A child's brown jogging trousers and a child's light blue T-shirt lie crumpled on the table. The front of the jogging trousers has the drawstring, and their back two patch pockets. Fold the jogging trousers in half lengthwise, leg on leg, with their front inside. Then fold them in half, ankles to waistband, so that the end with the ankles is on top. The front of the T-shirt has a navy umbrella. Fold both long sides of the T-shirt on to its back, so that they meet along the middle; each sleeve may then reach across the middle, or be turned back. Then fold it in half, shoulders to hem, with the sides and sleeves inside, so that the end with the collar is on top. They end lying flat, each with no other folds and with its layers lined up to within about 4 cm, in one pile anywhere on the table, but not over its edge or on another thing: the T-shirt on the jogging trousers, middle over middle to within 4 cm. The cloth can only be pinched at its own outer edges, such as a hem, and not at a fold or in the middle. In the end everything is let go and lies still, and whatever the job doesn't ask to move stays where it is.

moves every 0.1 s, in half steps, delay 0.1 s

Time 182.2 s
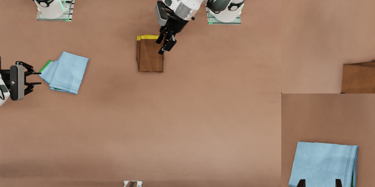C571 R394702338537584540492546411039e376608423 L522700371456584468491532594070e618592467

R472536512498498514500 L504454462514514514500
R470538511500496514500 L502452460515514519500
R468540513500498514500 L504446450517516523500
R472534512500498514500 L500458460513514518500
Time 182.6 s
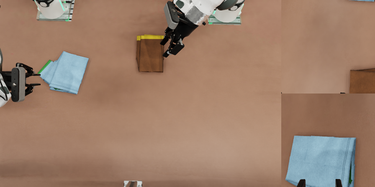C571 R391706338535585540490546412039e376609423 L525692364447581473491526596070e621591467

R472536512500498514500 L501456458513514518500
R470538511500498514500 L499452455515516521500
R468540513499498516500 L502446448516516525500
R472534512500498514500 L501458454513514520500
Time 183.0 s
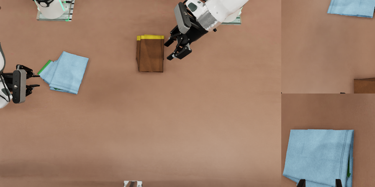C571 R388710338532586541488546412039e376610422 L528683358438576479492520598070e623591465

R472536512500498514500 L505458446511514520500
R472536512500498514500 L503460442513514520500
R468540513499498516500 L507456432514516525500
R473534514500498514500 L504470438511514518500
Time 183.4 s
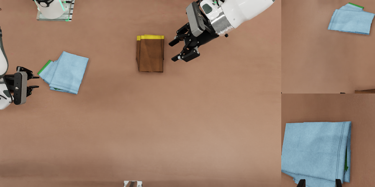C571 R385715339529586541486546412039e377611420 L531673352429569485493514599070e624591464

R471534514500498514500 L505472430511514520500
R471534514499498516500 L504468428513514522500
R468536513499498516500 L504464424514516525500
R474532512500500514500 L505474432511514518500
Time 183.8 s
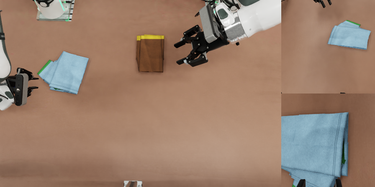C571 R382719339526587542485546413039e377612419 L533665345422561491495508600070e624592459

R476530512500500514500 L505480434510512516500
R478526513500500514500 L501486441508512515500
R478524511500500514500 L498488449508512515500
R480520511500500512500 L501494454508512513500
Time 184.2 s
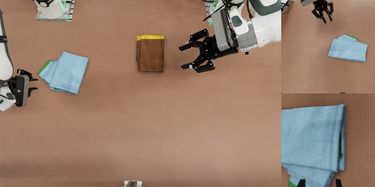C571 R379723339524588542483546413039e377612418 L535658338416554495497504600070e623593453

R482518511500498512500 L503498458507510509500
R482516511500498512500 L502504462505510509500
R484516512498498512500 L500506465505510507500
R484514510498500512500 L499508469505510507500
